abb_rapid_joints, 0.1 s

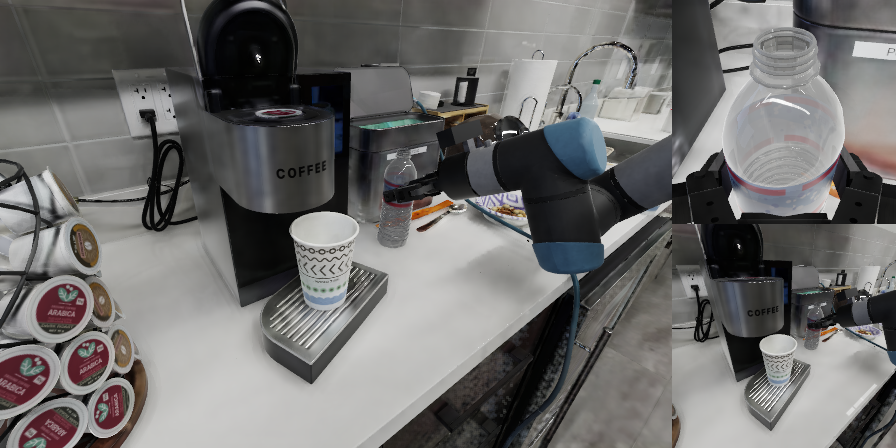R joints -177 -55 107 -204 -84 -3, 738 201 116, 87 15 -47, 17 -99 0, 58. Camera 333 630 357, 72 -50 -48, -56 -83 1
MoveAbsJ [-176.6,-55.3,107.0,-203.7,-84.4,-3.1], vmax, fine, tool0;
g_MoveTo 57.9;

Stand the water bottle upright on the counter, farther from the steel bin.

MoveAbsJ [-176.6,-55.2,107.0,-203.6,-84.4,-3.1], vmax, fine, tool0;
g_MoveTo 18.0;
